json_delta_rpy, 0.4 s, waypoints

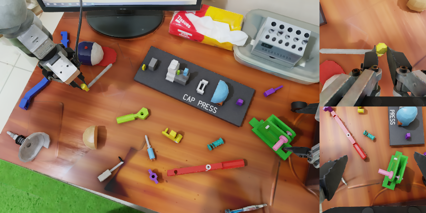R 461 -204 247, 4 49 -87, 99 -12 -2, 83. L 457 295 95, -6 -35 -94, -90 43 -11, 13. Camera 240 4 842, 29 10 -95, 32 -95 0

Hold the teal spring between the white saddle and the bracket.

{"right": {"position": {"x": -0.1, "y": -0.1, "z": -0.1}, "grip": 0.91}, "left": {"position": {"x": 53.9, "y": -9.2, "z": -3.3}, "rotation": {"roll": 8.7, "pitch": -6.6, "yaw": -23.6}, "grip": 0.00}}
